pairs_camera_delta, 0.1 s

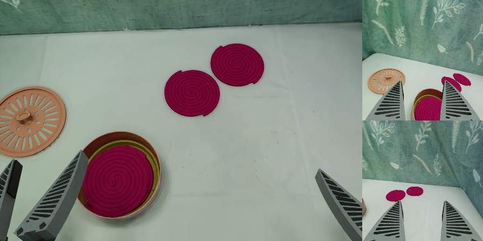R 242 69 368, -18 -69 70, 98 -19 6, 98. L -188 63 384, 6 -68 73, 97 -14 -22, 98. Camera 538, -1 -40 -92

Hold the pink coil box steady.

R: position x=-66 y=+2 z=+16 rotation rx=-1.3 ry=-3.6 rz=-9.9 grip=-16 | L: position x=+2 y=-1 z=+16 rotation rx=-1.8 ry=-1.3 rz=+3.4 grip=-15
